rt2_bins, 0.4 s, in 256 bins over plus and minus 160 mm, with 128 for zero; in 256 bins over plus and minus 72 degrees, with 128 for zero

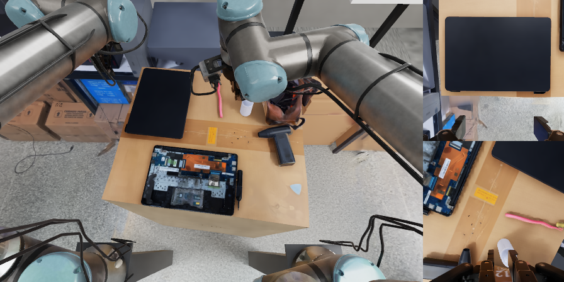R 478 -80 205, 12 -10 -99, 94 32 8, 22. L 586 290 199, 0 0 -100, -99 11 0, 87. Camera 73 -8 769, 41 0 -91, 1 -100 0

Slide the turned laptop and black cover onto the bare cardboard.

0 144 181 76 134 134 104 254 128 128 128 128 128 128 4
